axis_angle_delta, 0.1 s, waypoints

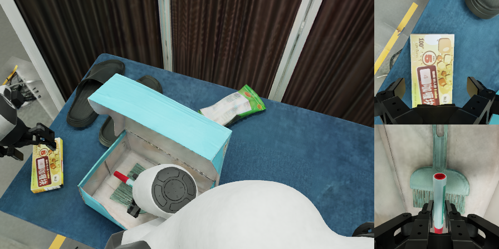R 338 216 81, 20 39 -90, -98 13 -17, 15. L 315 523 71, 12 -17 -98, 60 -77 20, 85. Camera 109 -9 859, 48 23 -84, 43 -90 0

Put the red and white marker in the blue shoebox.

right position: 1.0 0.6 -2.9; rotation: 0.15 0.09 0.98 1.1; gripper: 0.0
left position: 0.0 0.1 0.0
